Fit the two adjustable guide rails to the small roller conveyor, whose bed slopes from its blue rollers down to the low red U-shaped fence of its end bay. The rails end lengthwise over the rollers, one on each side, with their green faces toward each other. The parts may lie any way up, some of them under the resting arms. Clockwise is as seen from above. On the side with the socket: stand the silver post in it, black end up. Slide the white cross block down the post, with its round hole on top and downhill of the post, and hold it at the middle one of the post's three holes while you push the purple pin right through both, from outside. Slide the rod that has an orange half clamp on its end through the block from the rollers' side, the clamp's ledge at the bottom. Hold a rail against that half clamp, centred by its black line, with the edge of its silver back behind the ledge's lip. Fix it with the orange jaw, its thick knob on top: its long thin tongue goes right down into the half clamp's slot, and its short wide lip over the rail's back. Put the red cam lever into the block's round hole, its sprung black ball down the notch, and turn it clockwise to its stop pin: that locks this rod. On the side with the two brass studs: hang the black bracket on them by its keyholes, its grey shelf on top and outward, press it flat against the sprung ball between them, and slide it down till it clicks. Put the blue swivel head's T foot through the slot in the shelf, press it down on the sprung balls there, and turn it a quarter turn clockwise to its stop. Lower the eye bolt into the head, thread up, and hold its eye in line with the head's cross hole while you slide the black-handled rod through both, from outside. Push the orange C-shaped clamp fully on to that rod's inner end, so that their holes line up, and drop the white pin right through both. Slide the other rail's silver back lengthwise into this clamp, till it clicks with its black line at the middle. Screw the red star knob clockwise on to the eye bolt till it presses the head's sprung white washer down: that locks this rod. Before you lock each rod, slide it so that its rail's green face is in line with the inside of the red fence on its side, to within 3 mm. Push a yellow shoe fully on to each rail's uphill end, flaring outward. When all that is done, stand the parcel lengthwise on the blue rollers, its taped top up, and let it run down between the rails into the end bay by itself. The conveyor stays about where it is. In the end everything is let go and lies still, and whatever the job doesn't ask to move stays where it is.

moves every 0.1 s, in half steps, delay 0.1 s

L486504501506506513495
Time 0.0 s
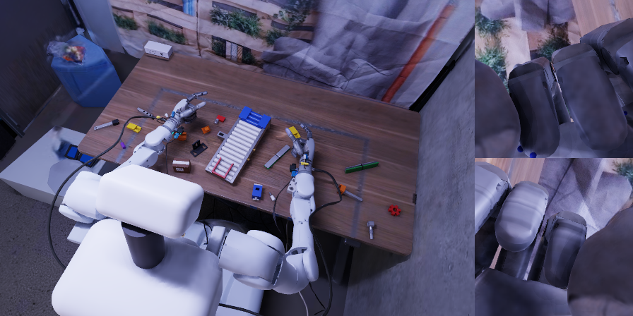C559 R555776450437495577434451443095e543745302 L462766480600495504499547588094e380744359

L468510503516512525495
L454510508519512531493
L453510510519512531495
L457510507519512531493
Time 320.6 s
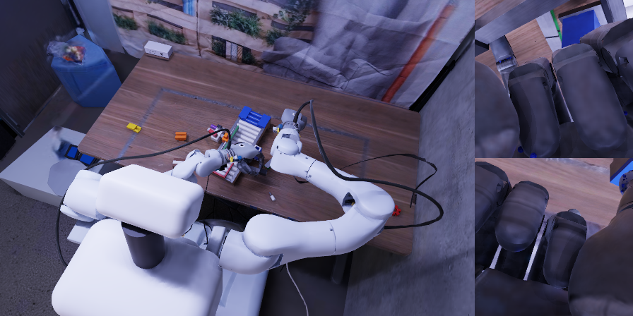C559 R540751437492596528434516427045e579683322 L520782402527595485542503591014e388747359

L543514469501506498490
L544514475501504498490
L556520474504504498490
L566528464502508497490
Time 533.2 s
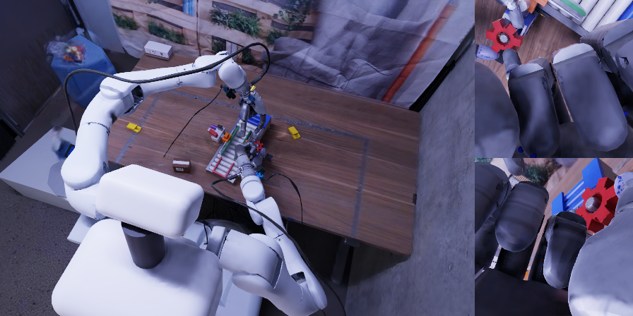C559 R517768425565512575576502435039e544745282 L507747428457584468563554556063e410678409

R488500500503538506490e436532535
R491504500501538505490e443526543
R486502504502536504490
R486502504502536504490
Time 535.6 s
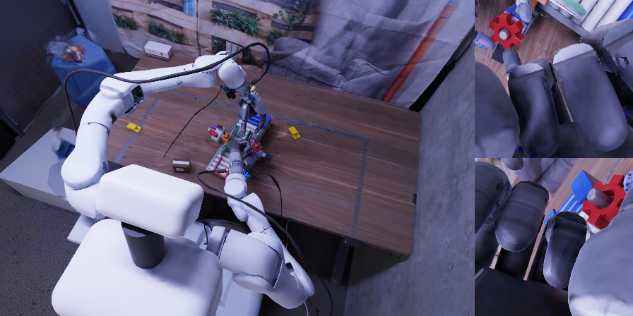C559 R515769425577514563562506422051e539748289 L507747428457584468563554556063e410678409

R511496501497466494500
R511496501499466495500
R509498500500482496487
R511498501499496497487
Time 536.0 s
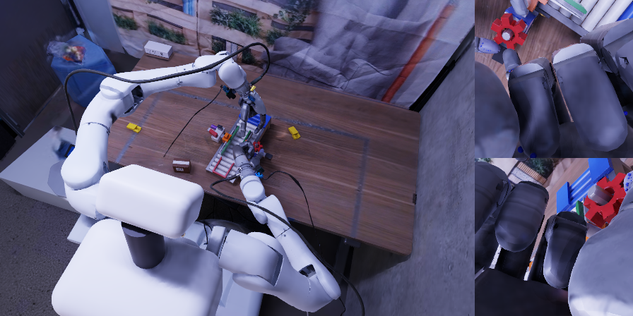C559 R515769425558513580581503441049e554738286 L507747428457584468563554556064e410678409

R502500501500500500460
R502498501500500500462
R503498499501500498484
R504498500501500498484
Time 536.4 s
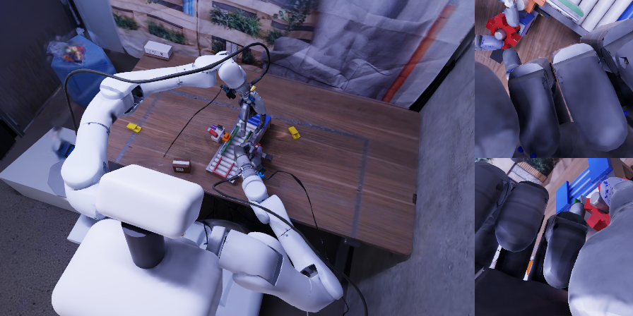C559 R515769425557513581581502442020e555737286 L507747428457584468563554556064e410678409

R504498500501500498484
R504498500502518501490
R503498502503534502490
R502498501502540504490
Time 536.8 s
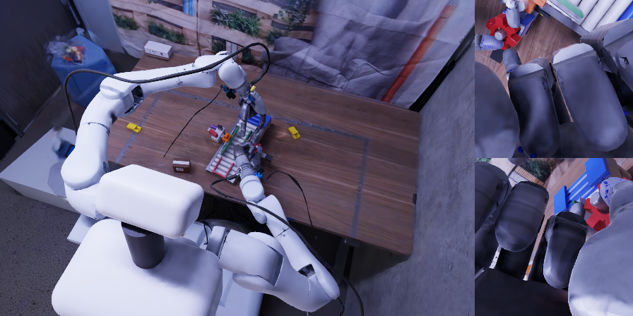C559 R516769425563513576577503436020e551740287 L507747428457584468563554556064e410678409

R502500501502542504490
R502500501502542504490
R500500500502540504490
R498502499502540504490
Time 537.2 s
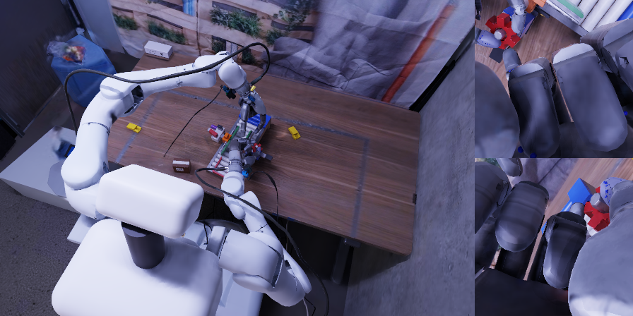C559 R516769426580514558558506419020e537749291 L507747428457584468563554556064e410678409

R497502501502542504490e427518551
R497502501502542504490e431510557
R497502501501540503490
R497502501501524503490
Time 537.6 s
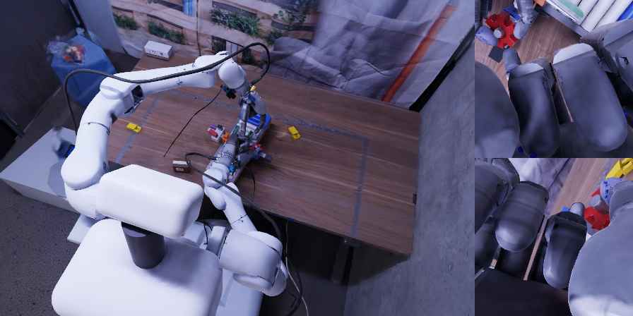C559 R516769426594516529528510405020e520753301 L507747428457584468563554556064e410678409

R497502501500506500490
hold
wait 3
R501502498500500500539
R501502498500500500539
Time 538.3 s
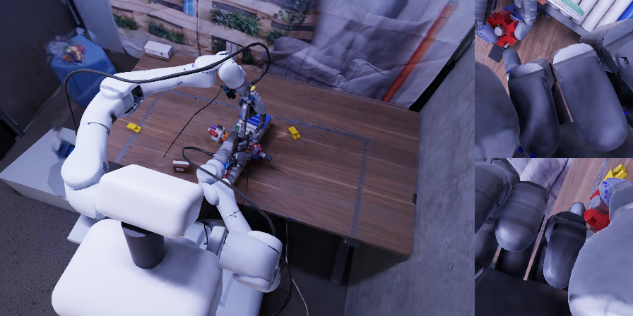C559 R516769426596516523522510403019e515753304 L507747428457584468563554556064e410678409

R501502498500500500528
hold
R498504499
hold
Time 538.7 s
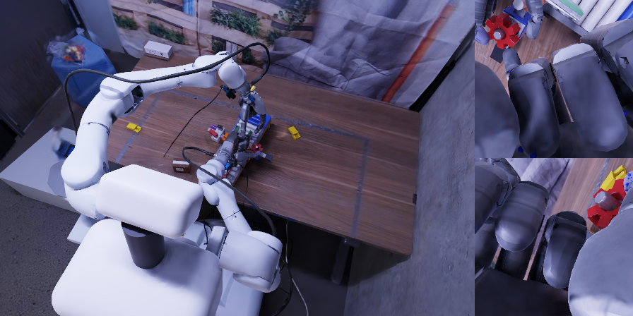C559 R516768426596515523522511403051e517753303 L507747428457584468563554556064e410678409

hold
R499502495498484499500
R496502491497468498500
R500502491496462495500
R503502495496462495500
R506500497498462496500
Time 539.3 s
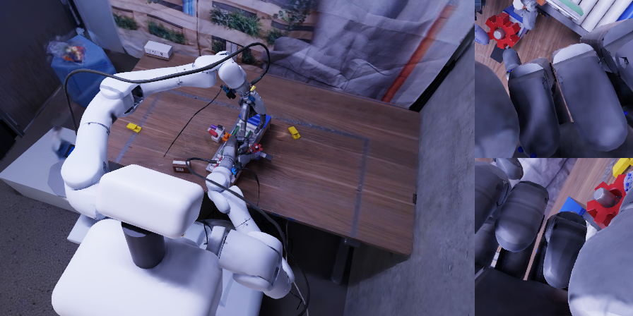C559 R515769425589515543543509410051e528752297 L507747428457584468563554556064e410678409

R509500496498462496500e600460470
R509502496496462495500e597452475
R510500499497462494500
R509500500497464494500
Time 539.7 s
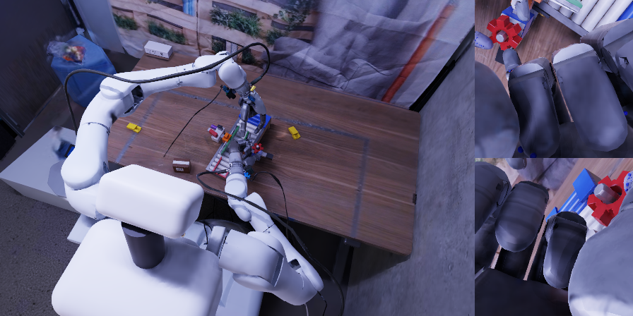C559 R514769425573514566566506425051e546744291 L507747428457584468563554556064e410678409

R512502500497464494500
R512502500497462494500
R512502500497462494500
R513502501497464494500
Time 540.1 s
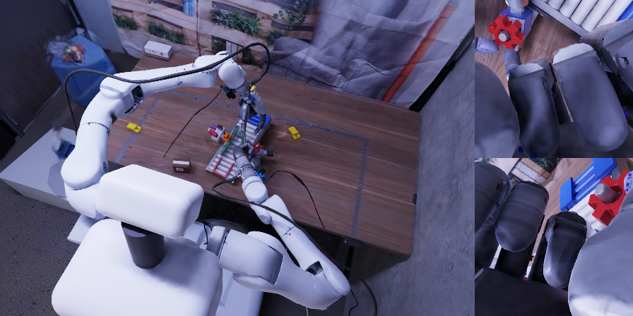C559 R514768425553513584585503447052e560732287 L507747428457584468563554556064e410678409

R512502502497464494500
R514504503497464494500
R516504504496464495500
R518506505496464495500
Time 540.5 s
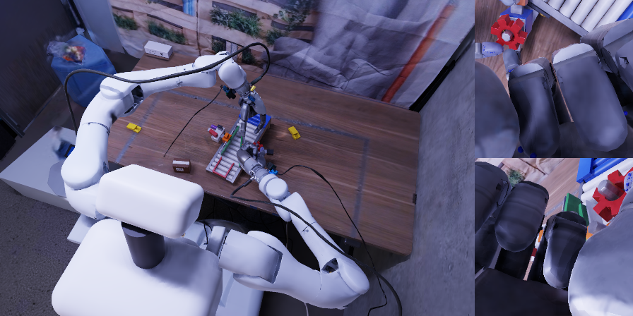C559 R513768424531513594595500469052e568723287 L507747428457584468563554556064e410678409

R519506506497464494500
R518508505499480495487
R513504505500498496487
R500500500501500498460
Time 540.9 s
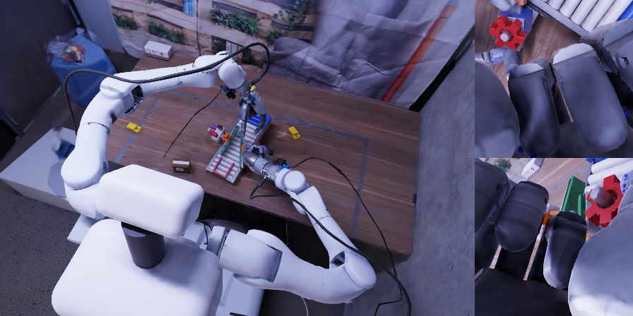C559 R516769425509515598600497491044e572718290 L507747428457584468563554556064e410678409

R497498501500500500462
R499498502500500500486
R501496503501500498487
R501496503501500498487
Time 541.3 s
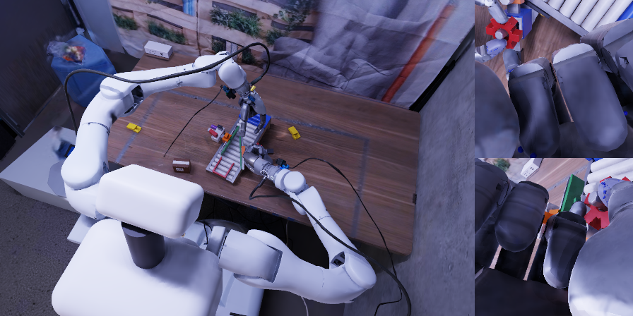C559 R515769425509515598600497491016e571718289 L507747428457584468563554556064e410678409

R501496503502516501490
R502496504503532502490
R500498500503536502490
R500498500503536502490
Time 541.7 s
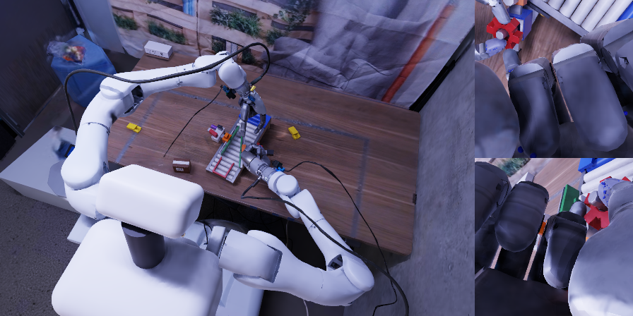C559 R515769425523514596597499477016e570720288 L507747428457584468563554556064e410678409

R500498500503538502490
R500498500503538502490
R500498500503538502490
R500498500502538504490
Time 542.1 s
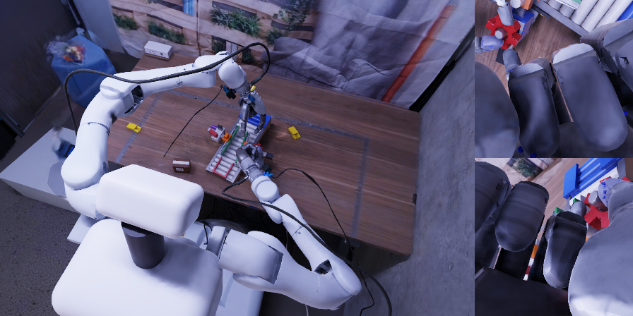C559 R515769425547513587588502452016e563729287 L507747428457584468563554556064e410678409

R500498500502538504490
R500498500503538502490
R500500500503538502490e437550526
R502500501502538504490e432546530
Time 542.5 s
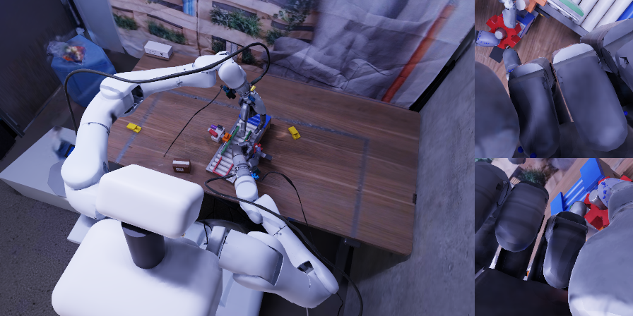C559 R515769425569514572572505430016e551740290 L507747428457584468563554556064e410678409

R500500504501536503490
R501500503502538501489
R501500503503538502491
R501500503503538502493
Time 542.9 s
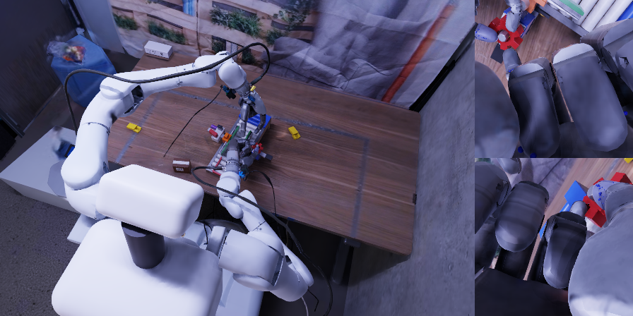C559 R515769425585514551551508414009e536749296 L507747428457584468563554556064e410678409

R502500504501538503495
R498502503502538504500
R499500502502538504500
R499502502502538504500
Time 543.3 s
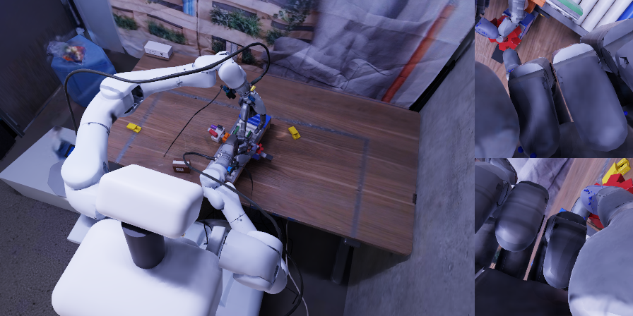C559 R515769425594515530529510405000e522753302 L507747428457584468563554556064e410678409

R500500504501522503500
R500500504500508500500
R504498500
R504498500
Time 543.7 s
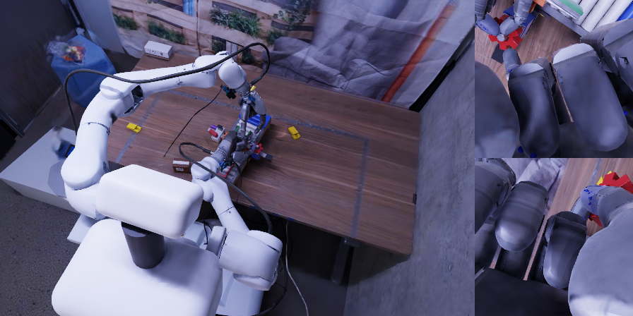C559 R515769425597517515513511401000e511753308 L507747428457584468563554556064e410678409

R504498500
R504498500
R504498500
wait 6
R502500501500500500540
R500500500500500500540
R500502500500500500539
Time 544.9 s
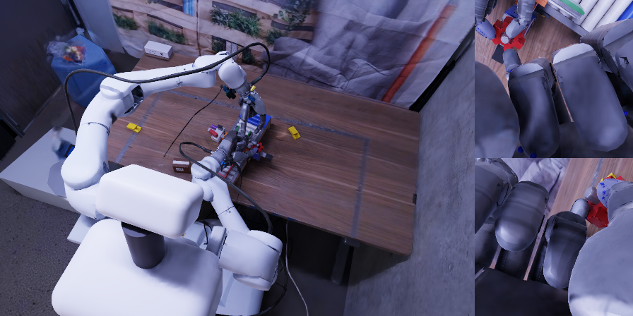C559 R515769425598516514512511401024e511753308 L507747428457584468563554556064e410678409

R500500500500500500518
R500500500500500500508
hold
R497498501
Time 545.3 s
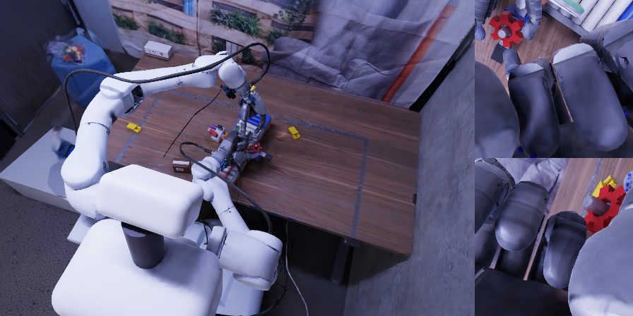C559 R516769425598516513512511401051e511753308 L507747428457584468563554556064e410678409

R497498501
R495498501
R495498501
R495498501
R495498501
R495498501
R495494501
R496490500
R497484501
R497478501
R499470502e481502496
R502466501e477502496
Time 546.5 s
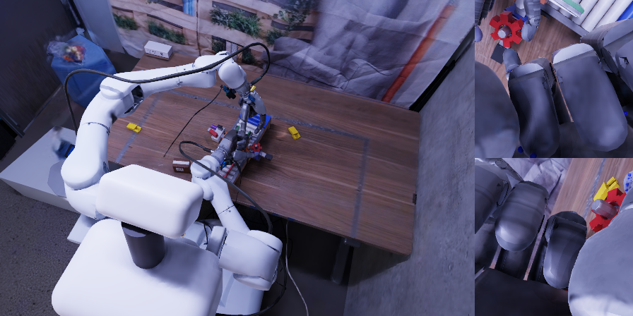C559 R515767424598516514512510401051e511753309 L507747428457584468563554556064e410678409

R501482498
R500490500
R499492502
R499492502
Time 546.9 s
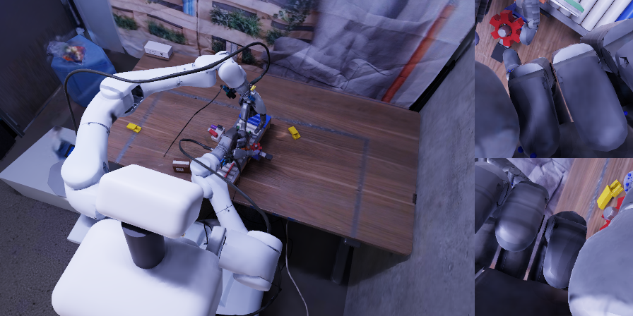C559 R515764424598516514512510401051e508753308 L507747428457584468563553556064e410678409

R499492502
R499494502
R499494502 L499504502
R499496502 L499504502
R499496502 L499504502
R499496502 L499504502
R499496502 L499504502
R499496502 L497504501
R499496502 L497504501
L500506500
L500506500
L497506501
R500498500500492500500 L497506501
R500498500499484497500 L499506502
R501498498499478497500 L498508499
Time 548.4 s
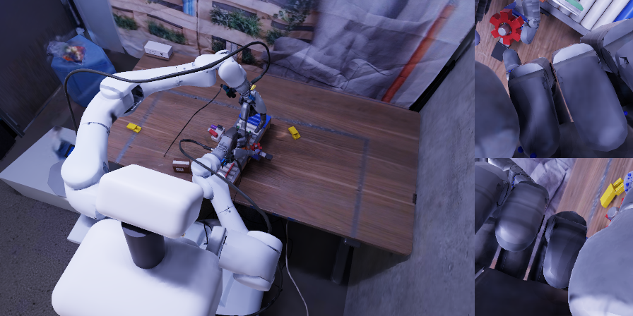C559 R515763425597516517516510402051e510753307 L507746428457585468564553556064e410678409

R502500497499478497500 L497508501
R503502495498480499500 L499508502
R503502495497480498500 L498508503
R505504496498480496500 L498508503
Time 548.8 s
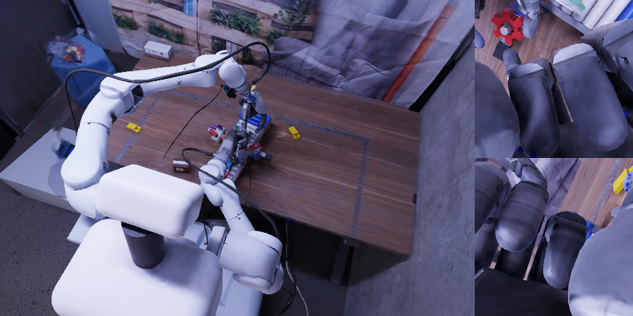C559 R515762425594515530529510405051e518753302 L507746427457585468564553555065e410678409

R505504496498480496500 L495508504
R506506494497480498500 L495506504
R507506495497480498500 L498506503
R507506495498482496500 L497506505
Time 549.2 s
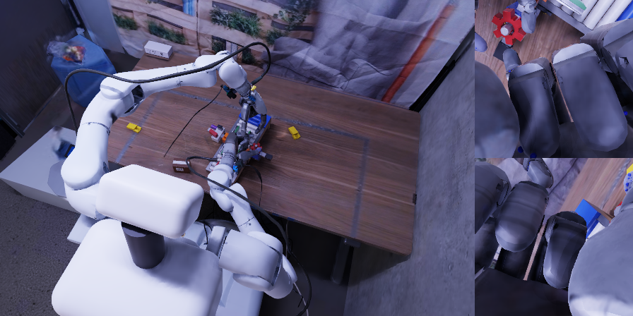C559 R514762425588514546545509411051e529752298 L507747427457584468564553555065e410678409

R508508493498482496500 L496506507
R508508493497480498500e560476479 L495506509
R508508493497480498500e562472480 L495504513
R510506494498480496500 L493504517
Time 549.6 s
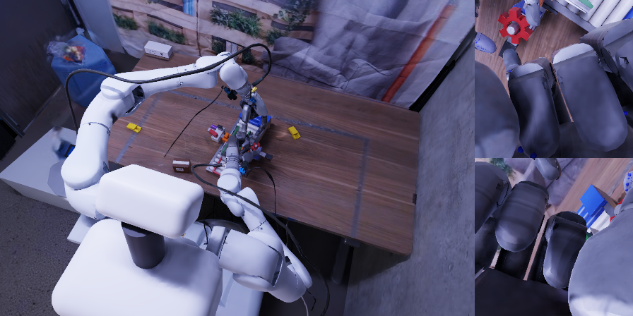C559 R514762425580513559558507419051e539748294 L508747425457584468565554554065e411678409

R512506495498478496500 L494504519
R513506494498478496500 L492504523502494501500
R513506494496478495500 L491504525502494501500
R514504496496476495500 L490504522502494501500
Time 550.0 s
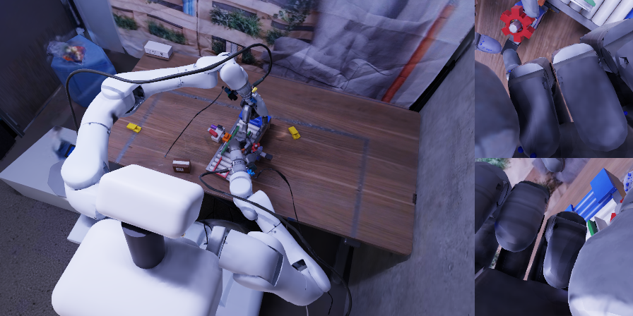C559 R514762425569512571571506430051e550741290 L508747426457584468565554554065e411678409

R515506497498474496500 L495502509
R520508498497472494500 L498502503
R520512498495470493500
R523516497494468494500
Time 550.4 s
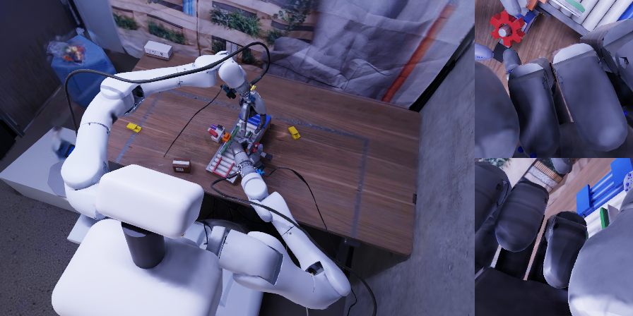C559 R513760425555511583583505445051e560733287 L507747428457584467563554556065e410678409

R524516498494466494500
R526516499495468493500
R528516500495468493500
R527516501495466493500
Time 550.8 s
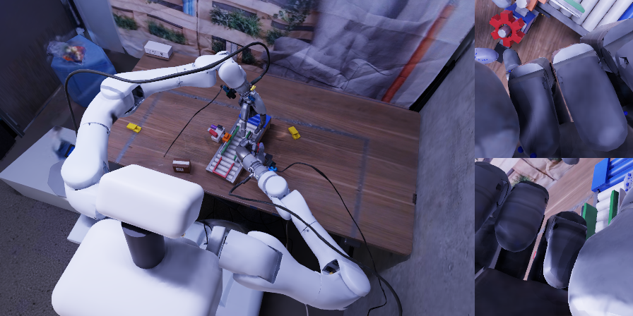C559 R512761425527511596596501472051e569721286 L507748428457584467563554556065e410678409

R530514503495466493500
R529514489494470494500
R525518473494472494500
R519504458491494495500
